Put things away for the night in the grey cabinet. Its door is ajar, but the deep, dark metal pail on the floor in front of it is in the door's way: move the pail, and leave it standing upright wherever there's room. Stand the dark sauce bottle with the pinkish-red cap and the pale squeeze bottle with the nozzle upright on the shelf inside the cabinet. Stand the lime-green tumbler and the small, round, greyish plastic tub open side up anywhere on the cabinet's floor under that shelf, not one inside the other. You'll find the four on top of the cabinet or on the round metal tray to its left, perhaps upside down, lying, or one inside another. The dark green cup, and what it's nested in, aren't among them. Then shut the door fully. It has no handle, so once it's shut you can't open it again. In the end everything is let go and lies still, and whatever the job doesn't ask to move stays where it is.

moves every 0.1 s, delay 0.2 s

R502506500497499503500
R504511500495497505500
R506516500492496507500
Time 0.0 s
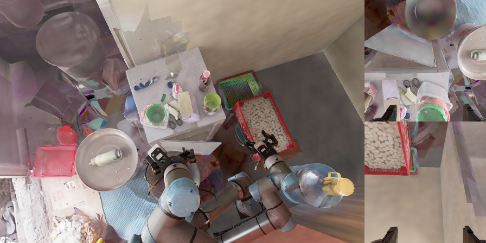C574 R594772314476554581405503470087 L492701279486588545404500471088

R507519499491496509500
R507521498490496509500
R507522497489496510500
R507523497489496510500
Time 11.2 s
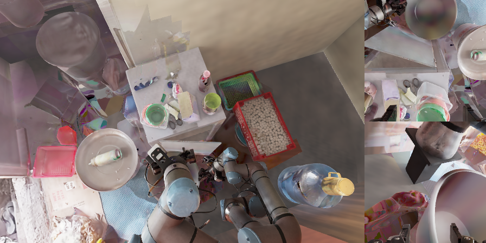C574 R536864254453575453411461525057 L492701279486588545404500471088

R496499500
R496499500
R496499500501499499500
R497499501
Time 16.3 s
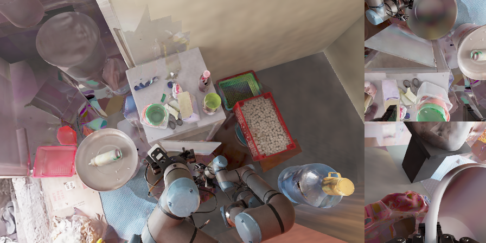C574 R525879245455577454410462523015 L492701279486588545404500471088

R502482495
R502485496
R501489497
R501493498
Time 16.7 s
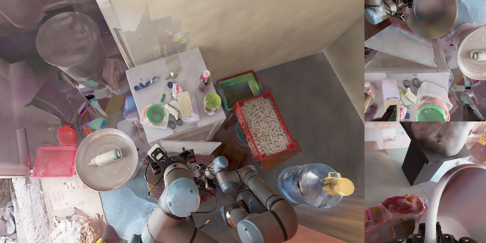C574 R525876243456577454410462523015 L492701279486588545404500471088

R500496499
R500498500
hold
hold
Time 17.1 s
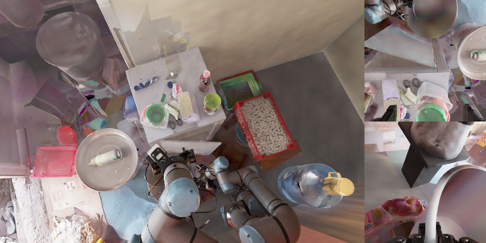C574 R526874243456577454410462523015 L492701279486588545404500471088

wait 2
R498499498500500501490
R497499496501500502490
R495498494501500504490
R495498494501500504490
R495498495501500504490
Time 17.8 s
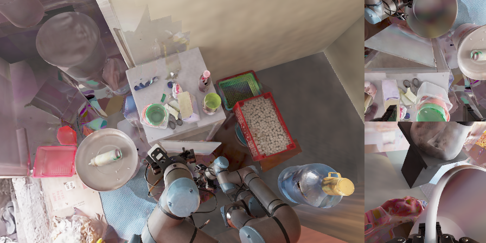C574 R525873243455577454410462523015 L492701279486588545404500471088

R495498495501500504490
R495498495501500504490
R495499495502500504490
R495499496502500504490
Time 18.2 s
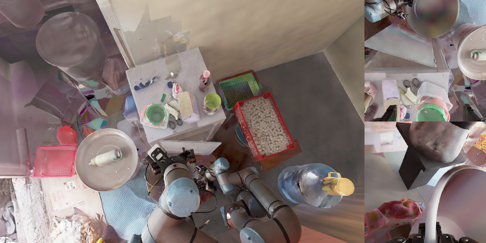C574 R524873241453575454412459523015 L492701279486588545404500471088

R496499496502500504490
R496499496501500503490
R497499497501500503490
R497499497501500503490
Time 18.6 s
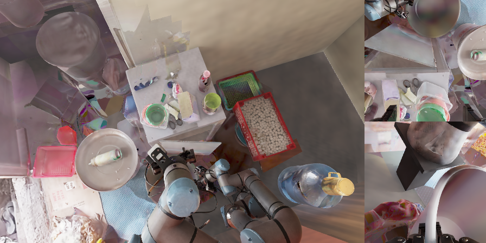C574 R523872240451575455413457523015 L492701279486588545404500471088

R497499497501500503490
R497499497501500503490
R497499498501500503490
R497499498
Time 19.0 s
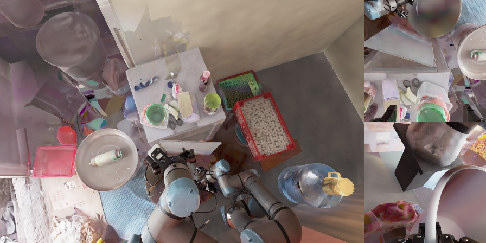C574 R523872239449574455414455523015 L492701279486588545404500471088

R497499498
R497499498501500503490
R497499497501500503490
R497499497
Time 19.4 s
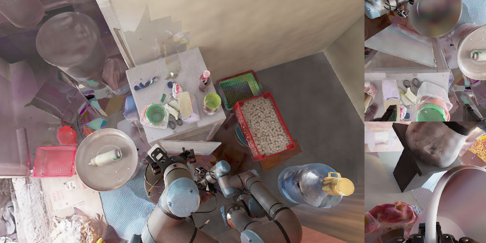C574 R522872238448573455415453523015 L492701279486588545404500471088

R498499498
hold
hold
hold
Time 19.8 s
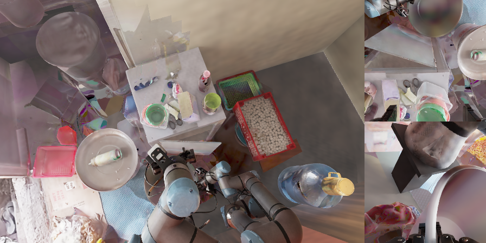C574 R521872238447572456415452523015 L492701279486588545404500471088

hold
hold
hold
hold
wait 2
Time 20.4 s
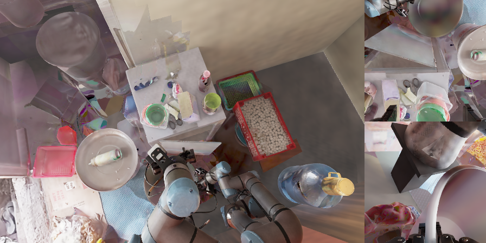C574 R521872237446572456416451522015 L492701279486588545404500471088

R495501497
R490501494500498499490
R485502490
R482502488500497499490
R480501488500496499490
R483501490499497499490
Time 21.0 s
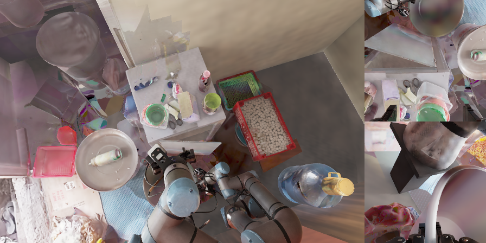C574 R520872237447572456416451522015 L492701279486588545404500471088

R482502490499497499490
R482502490499497499490
R481503490499497498490
R480503490499497498490
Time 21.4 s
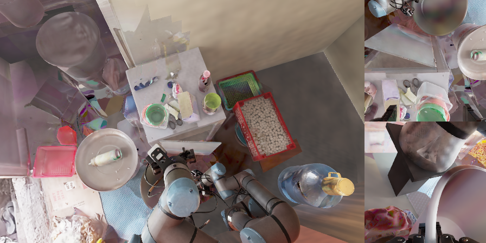C574 R515872234449572454415452520015 L492701279486588545404500471088

R481503491500497498490
R482503491500497499490
R483503492500497499490
R485503493500497499490
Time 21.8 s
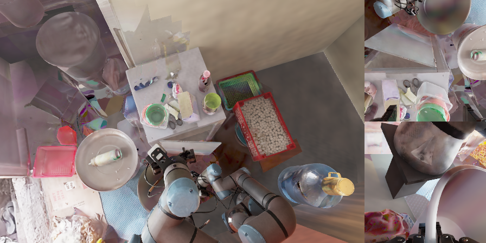C574 R511873232451573452414453518015 L492701279486588545404500471088

R486503494
R488503495
R489504496499498499490
R490504496
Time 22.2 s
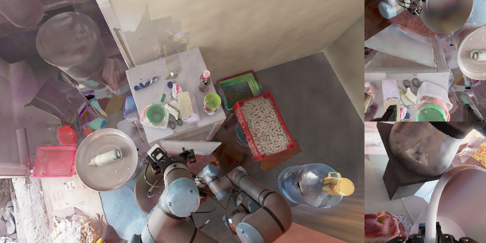C574 R507874230452573451413454516015 L492701279486588545404500471088

R491504496
R492503497
R493503497
R493503498500499500490
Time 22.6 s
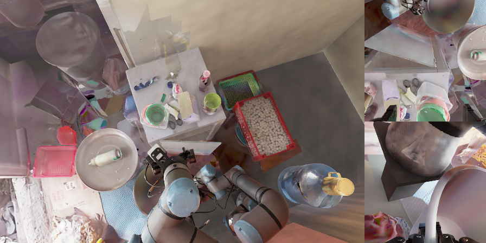C574 R505875229453573450412454515015 L492701279486588545404500471088

R494502498
R495503498
R496503498
R497503499
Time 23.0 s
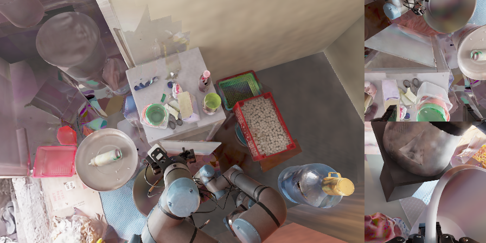C574 R503875228454573450412454514015 L492701279486588545404500471088

R497503499
R497503499
R497503499
R497503499
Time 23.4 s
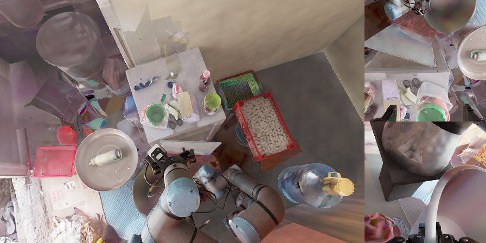C574 R503876228454573450412454514015 L492701279486588545404500471088

R497503499
R497504499
R497504499
R497504499
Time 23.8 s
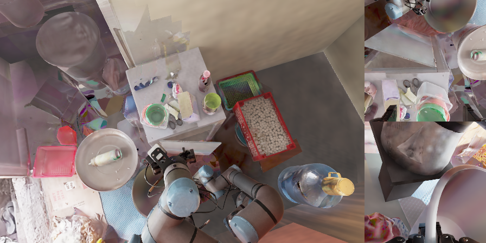C574 R502877228454573450412454514015 L492701279486588545404500471088

R498503500
R498502500
hold
R499501500500499500529
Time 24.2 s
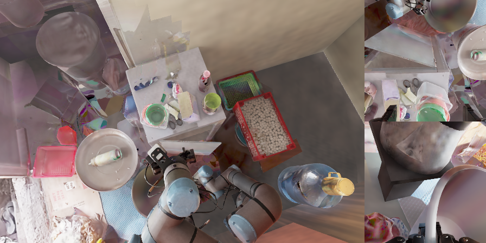C574 R502878228454573450412454514015 L492701279486588545404500471088

R499501500500499500529
R499500500500499500529
R500500499500499499529
R501501499500500499526
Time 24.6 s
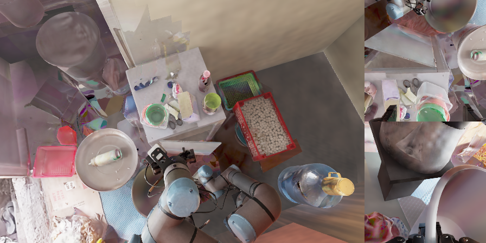C574 R501878228454573450412454514016 L492701279486588545404500471088

R502501499499500499509
hold
hold
hold
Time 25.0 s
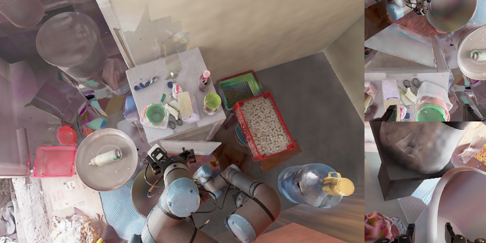C574 R501878228454573450412454513044 L492701279486588545404500471088

hold
hold
hold
hold
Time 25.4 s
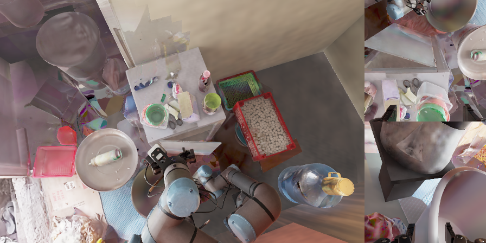C574 R501878228454573449412455514044 L492701279486588545404500471088

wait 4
R502496503
R505491506
R508487509
R510485511
R511483512
R509487510
R510487510500501501500
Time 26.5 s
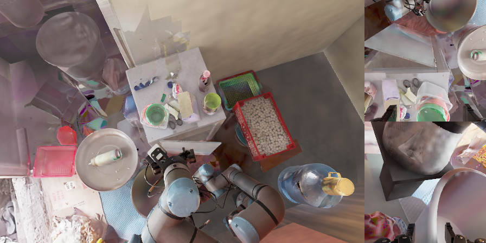C574 R503875229454573449412454514044 L492701279486588545404500471088

R511487510
R512486511499501502500
R514486511499501502500
R514485512498501503500
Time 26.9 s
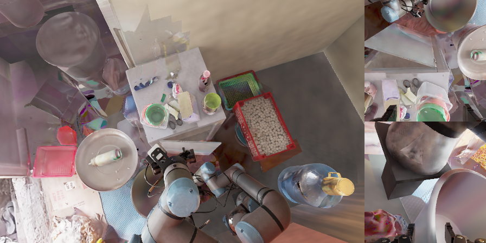C574 R505872232454573449412454514044 L492701279486588545404500471088

R514485512498501503500
R512486511498501503500
R514488511498501503492
R515489511498502504492
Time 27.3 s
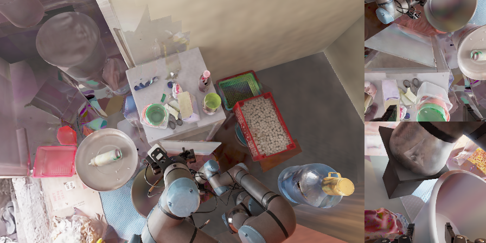C574 R508868235451571449414452515044 L492701279486588545404500471088

R516489512497502505492
R518489512497503506490
R518489512497503507500
R518490512497503507500
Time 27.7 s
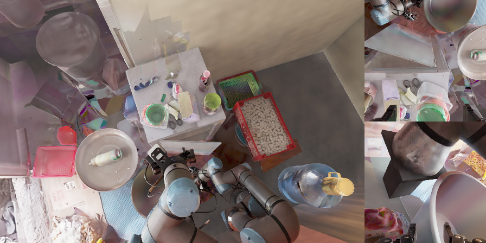C574 R512866238448569449416449517038 L492701279486588545404500471088

R518491512497503507495
R519491512496504507500
R519492512496504507500
R520492512496504508500
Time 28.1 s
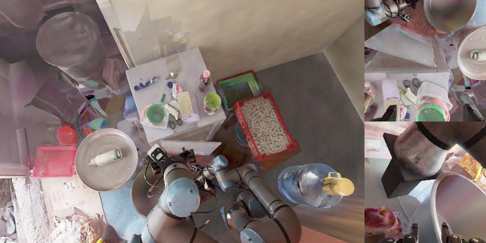C574 R516863241443564449419445520034 L492701279486588545404500471088

R520492512496504508500
R518493511497504507500
R518493512497504507494
R517492512498504507494
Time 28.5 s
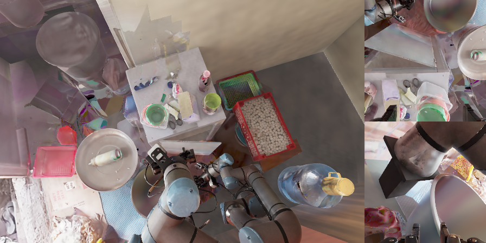C574 R521861244438559449423440524031 L492701279486588545404500471088

R518492513498504507494
R518491513498504507490
R519491513498504507500
R519491513498504507500
